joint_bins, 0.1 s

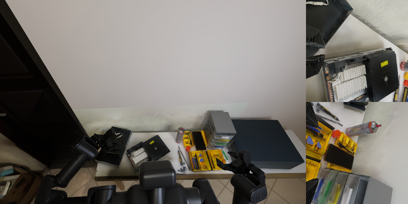R joints 23 -24 -71 -151 5 75 96, 267 -446 205, 76 30 -58, 37 -93 -1, 95. L joints -14 72 -4 -130 35 57 -58, 401 234 116, 21 -57 -79, -94 -34 -1, 14. Camera -99 23 1156, 67 -4 -74, -5 -100 0

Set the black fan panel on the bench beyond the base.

128 128 128 128 128 128 128 255 129 125 131 124 129 133 133 47
